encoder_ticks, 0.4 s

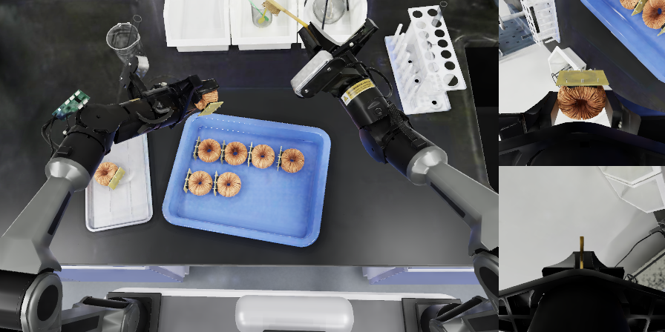R joints 27 97 -60 -4 -33 -36, 457 -55 308, 87 48 2, -35 67 -66, 4. L joints -6 86 -58 -66 35 17, 390 143 224, 60 -59 -54, -8 63 -77, 53. Camera 2 4 856, 36 7 -93, 2 -100 -7
2355,3152,1360,2000,1668,1638,4,1982,3030,1388,1303,2449,2240,53

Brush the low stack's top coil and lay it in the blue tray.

2305,3116,1422,2080,1627,1776,0,1971,3020,1409,1297,2427,2937,13
